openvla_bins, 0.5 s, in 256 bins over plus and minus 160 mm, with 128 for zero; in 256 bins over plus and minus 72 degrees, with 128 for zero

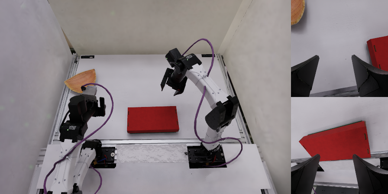R 129 -35 881, -13 31 94, 92 39 0, 69. L -251 42 849, 14 -48 87, 99 12 -9, 70. Camera 937, -1 -51 -86

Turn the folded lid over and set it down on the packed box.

done
